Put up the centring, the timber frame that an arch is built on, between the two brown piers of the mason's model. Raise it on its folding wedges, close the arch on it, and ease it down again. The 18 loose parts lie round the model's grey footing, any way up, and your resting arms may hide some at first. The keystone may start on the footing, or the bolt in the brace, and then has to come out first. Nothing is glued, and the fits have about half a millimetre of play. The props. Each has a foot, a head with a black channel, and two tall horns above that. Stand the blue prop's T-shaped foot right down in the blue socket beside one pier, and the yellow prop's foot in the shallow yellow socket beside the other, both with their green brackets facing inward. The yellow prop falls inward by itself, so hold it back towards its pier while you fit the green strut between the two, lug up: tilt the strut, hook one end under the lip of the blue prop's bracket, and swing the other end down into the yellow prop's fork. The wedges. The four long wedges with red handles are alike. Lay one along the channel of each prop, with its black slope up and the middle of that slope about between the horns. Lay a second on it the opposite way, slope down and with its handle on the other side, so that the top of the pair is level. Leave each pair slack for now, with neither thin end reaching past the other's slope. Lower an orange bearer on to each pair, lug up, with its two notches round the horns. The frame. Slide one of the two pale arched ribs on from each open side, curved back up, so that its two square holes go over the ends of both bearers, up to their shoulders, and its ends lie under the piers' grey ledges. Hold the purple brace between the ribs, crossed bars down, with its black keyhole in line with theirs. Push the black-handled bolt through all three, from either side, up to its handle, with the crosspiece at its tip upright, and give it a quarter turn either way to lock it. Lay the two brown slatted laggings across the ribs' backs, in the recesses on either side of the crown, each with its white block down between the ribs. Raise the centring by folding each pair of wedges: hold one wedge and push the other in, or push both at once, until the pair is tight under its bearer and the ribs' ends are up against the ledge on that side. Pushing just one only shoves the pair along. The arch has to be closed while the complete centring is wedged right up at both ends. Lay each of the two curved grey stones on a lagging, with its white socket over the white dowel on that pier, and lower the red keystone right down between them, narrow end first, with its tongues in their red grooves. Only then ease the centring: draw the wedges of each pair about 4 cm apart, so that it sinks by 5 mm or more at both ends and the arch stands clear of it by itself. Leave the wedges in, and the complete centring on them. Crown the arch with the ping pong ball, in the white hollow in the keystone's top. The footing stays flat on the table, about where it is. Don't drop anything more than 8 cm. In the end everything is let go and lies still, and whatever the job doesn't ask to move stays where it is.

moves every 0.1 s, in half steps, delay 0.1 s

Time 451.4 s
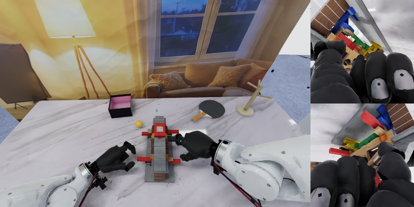C544 R526622307452588499509504400034e606524256 L478633307597526498502500600030e391567237

R508538494495514503500
R508534494497510502500
R507528495498508501500
R503520498497506500500
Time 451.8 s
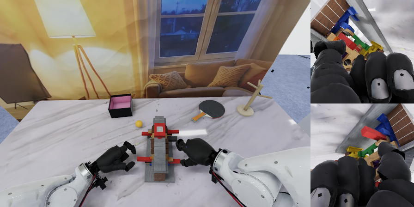C544 R528628306450587501501502400034e606529257 L479633307597526498502500600030e391567237

R499516498
R498516501
R498518501500502500500
R497518500
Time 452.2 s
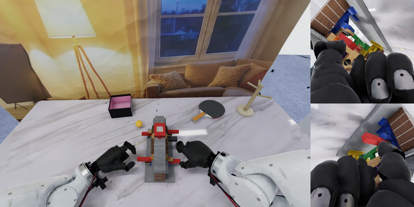C544 R527631305450587501499501400034e605531258 L479633307597526498502500600030e391567237

R497516500500502500500
R500512500
R501506502
R501504502
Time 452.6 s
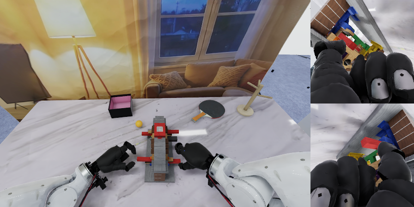C544 R526633305450586501498500400034e604534259 L479633307597526498502500600030e391567237

hold
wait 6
R496510501 L512504499
R490518503 L520506501500502500500
R488520501 L520506501
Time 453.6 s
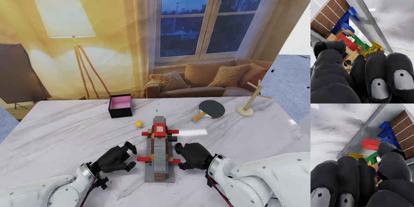C544 R526634306450586502498501400034e603535259 L480634307597526498503500600030e391567238

R490516500 L514506502
R493514500 L513504501
R493514500 L514504500
R497508500 L509504499
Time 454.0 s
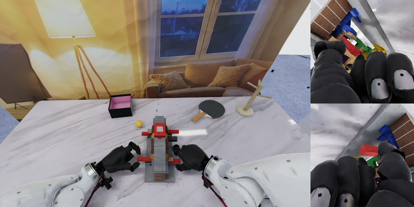C544 R524638306450587502498501400034e601538261 L484634307597526497503500600030e393569239

R496508498 L509504499
R493510500 L508504501
R494510499 L507504500
R497504500500498500483 L503502500500502500486
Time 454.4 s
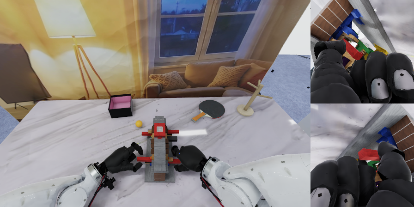C544 R523640306450587502498501400034e600539262 L486635307597525497503500600030e394570240

R500502500500498500483 L498502501500502500486
R500500500500500500495
hold
hold
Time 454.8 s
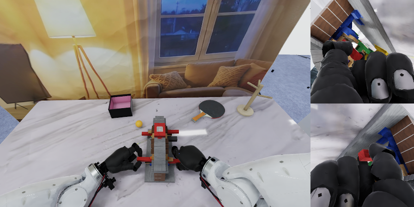C544 R523640306450587502498501400016e599539262 L486635307597525496504500600015e394570240

hold
R500500497500500500494 L500500500500500500494
R500500497500500500494 L500500500500500500494
hold
hold
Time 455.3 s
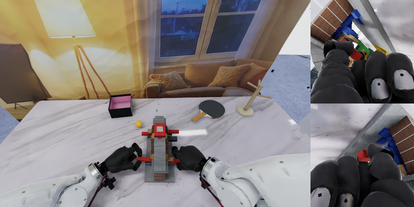C544 R523640306450586502498501400012e599540262 L486635307597525496504500600012e394570240

hold
R500500500500500500493 L500500500500500500491
R500500500500500500493 L500500500500500500491
R500500500500500500493 L500500500500500500491
hold
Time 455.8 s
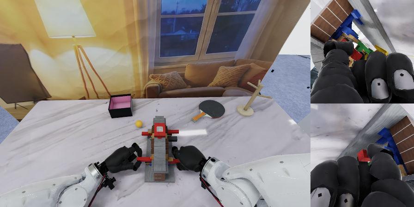C544 R523640306450586502498501400012e600539262 L486635307597525496504500600012e394570240

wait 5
R506500501 L497502500
R510500500 L493502500
R513500501 L490504500
R512500499 L490504500
R510500500 L490504500
R510500500 L490504500
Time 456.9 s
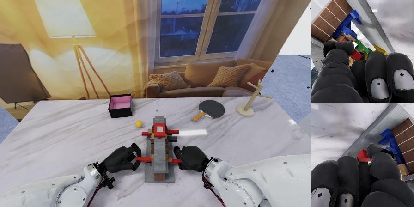C544 R525640306450586502498501400012e601539261 L485635307597525496504500600012e394570240

R510500500 L488504501
R512500499 L488504501
R513500501 L487504499
R511500502 L489504498
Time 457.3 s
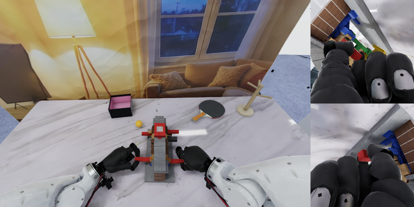C544 R527640305450586502498501400012e602538260 L483636307597525496504500600012e394570239

R511500502 L490506500
R511500502 L490506500
R508500501 L492504499
L496502498
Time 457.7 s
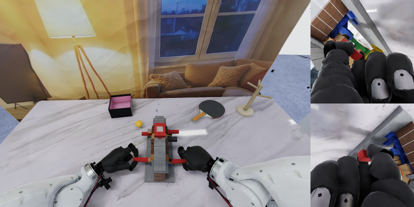C544 R529640305450586502498501400012e603538259 L482636307597525496504500600012e394570239

hold
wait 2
R498500501500500500514 L499502498500500500514
R498500501500500500505
hold
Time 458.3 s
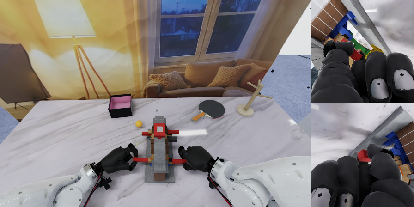C544 R529640306450586502498501400013e603538259 L482637307597525496504500600015e394570239

L500500500500500500492
L500500500500500500491
hold
hold
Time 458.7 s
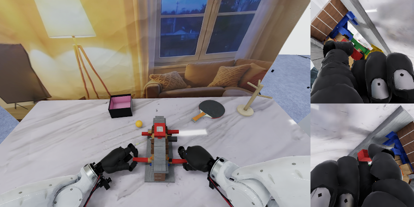C544 R529640306450586502498501400014e603538259 L482637307597525496504500600013e394570239

hold
hold
R500500500500500500511 L500500500500500500510
R500500500500500500511 L500500500500500500510
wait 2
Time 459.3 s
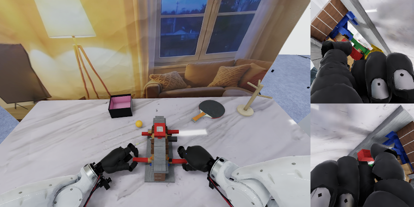C544 R529640306450586502498501400020e603538259 L482637307597525496504500600018e393570239

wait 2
R504494499 L492498499
R509486499 L483496500
R513478498 L474494499
R513474498 L474492499
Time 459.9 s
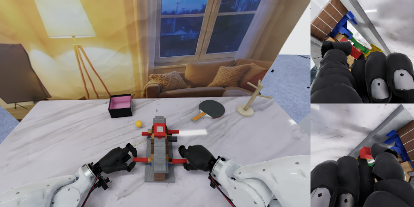C544 R531638306450587502498501400020e604536258 L479636307597525496504500600018e393569238

R509482499 L481494501
R506484498 L486494500
R505486497 L486494500
R506486498 L484494499
